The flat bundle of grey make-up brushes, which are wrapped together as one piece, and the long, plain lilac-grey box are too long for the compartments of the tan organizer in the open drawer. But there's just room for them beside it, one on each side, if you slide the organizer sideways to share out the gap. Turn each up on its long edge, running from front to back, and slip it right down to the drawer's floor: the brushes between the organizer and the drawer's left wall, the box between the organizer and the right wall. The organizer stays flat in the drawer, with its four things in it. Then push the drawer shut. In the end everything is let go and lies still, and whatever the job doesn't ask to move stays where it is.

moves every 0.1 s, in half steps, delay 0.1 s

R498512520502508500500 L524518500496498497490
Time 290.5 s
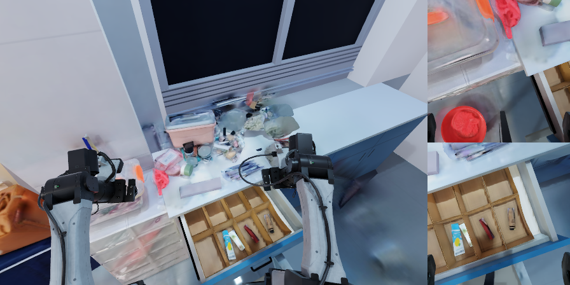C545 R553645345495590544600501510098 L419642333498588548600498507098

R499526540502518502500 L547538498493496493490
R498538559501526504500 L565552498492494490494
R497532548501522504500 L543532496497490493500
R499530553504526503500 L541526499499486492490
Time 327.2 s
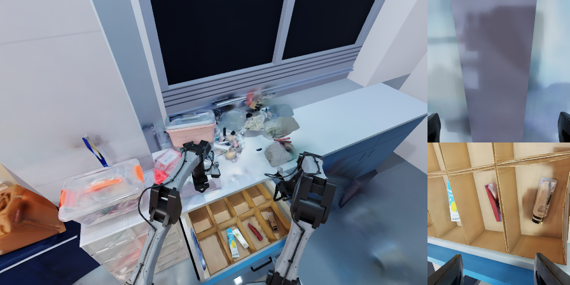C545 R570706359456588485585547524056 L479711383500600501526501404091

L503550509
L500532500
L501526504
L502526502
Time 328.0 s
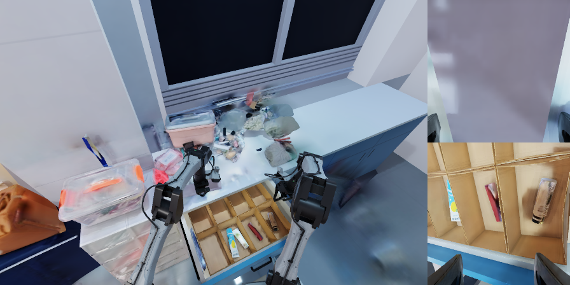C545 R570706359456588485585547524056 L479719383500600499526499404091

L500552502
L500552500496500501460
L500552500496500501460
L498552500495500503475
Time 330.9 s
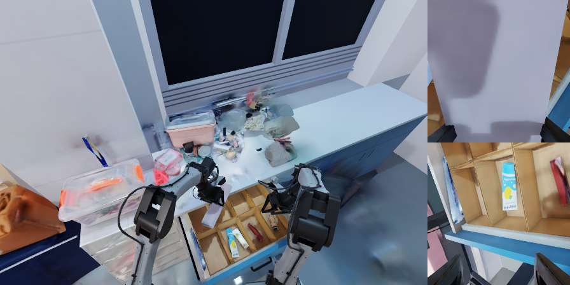C545 R549695338438577487577563510056 L502710354546588488580453462055

R436456452503514515500 L570466470492454468490
R451466467504512511500 L563462489497466473490
R453476469500512510500 L560460495499466473490
R454484471498510510500 L557462498499466473490
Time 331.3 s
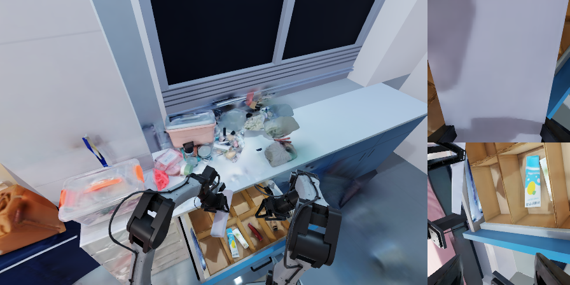C545 R541690331433574491573568508056 L508710348555583491581445481055

R455486470499510508500 L551468489496468475490
R462494483503508505500 L552464491496472475490
R471502493506508503500 L551462499500476478490
R475510502506506501500 L544462502502478480490
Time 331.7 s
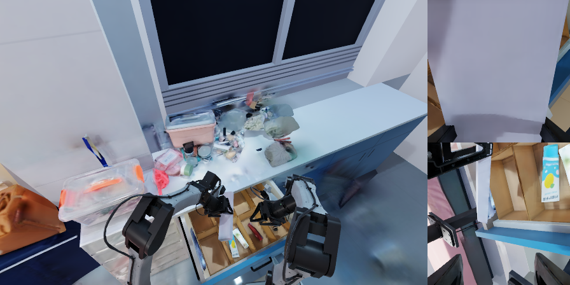C545 R535689327430571491571570504056 L512710344561579495579439497055

R479514502506504501500 L540462501504482480490
R481512505508504499500 L538464501503484482490
R483510505508504499500 L536464500503486482490
R487506506508504499500 L534464504505490485490
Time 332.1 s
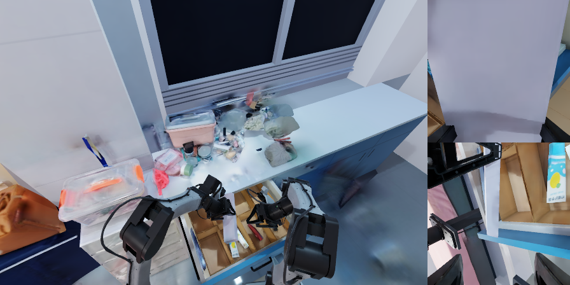C545 R532691326430570490570571502056 L515710343564577499576436505055

R489504506508504499500 L530464503505492485490
R489506504508504499500 L530464503506492487490
R491504504508502499500 L526466503506494487490
R493500505508502499500 L524466504508498489504
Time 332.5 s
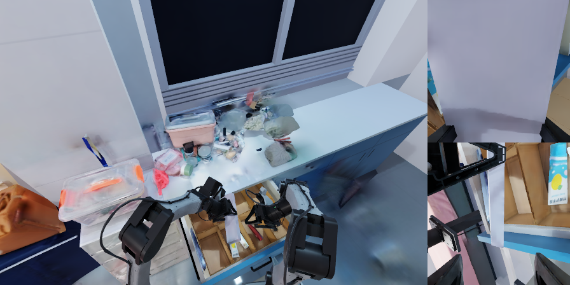C545 R531692326429570491570571502056 L516710342566575501575434510055

R495498505508502499500 L521466508508500491500
R495498503508502499500 L521466508510500492490
R495498503506502499500 L519468507510500492490
R495498503506502499500 L519468507510500492490
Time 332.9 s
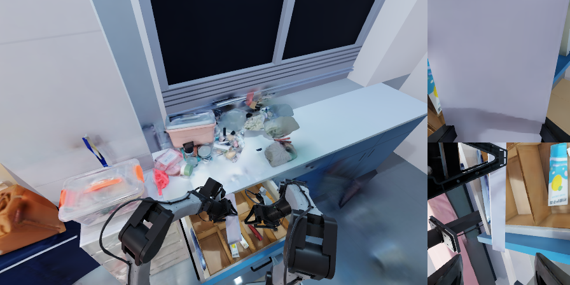C545 R531693327429570491570571502056 L517710342567575501574434510055

R495498503506502499500 L519468506508500491504
R495498503508502499500 L519468506508500491500
R497498504508502499500 L519468506508502491490
R495498503508502499500 L519468506509502494490
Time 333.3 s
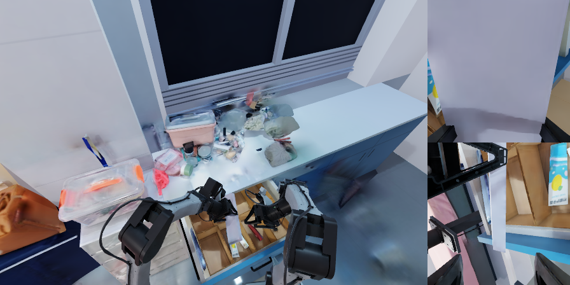C545 R531693327429570491570571502056 L517710342567574502574433510055

R496498501506502499500 L519468506509502494504
R496498501506502499500 L519468506509502494500
R496498501506502499500 L517468505507502493490
R496498501508502499500 L517468505507502493490
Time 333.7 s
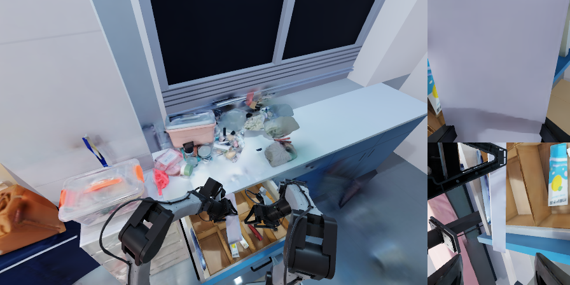C545 R531693327429570491570571502056 L517710342567574502574433510055

R496498501508502499500 L519468506507502493504
R497498504506500499500 L519468506509502494500
R497498504 L519468506507502493490
R497498504 L519468506507502493490
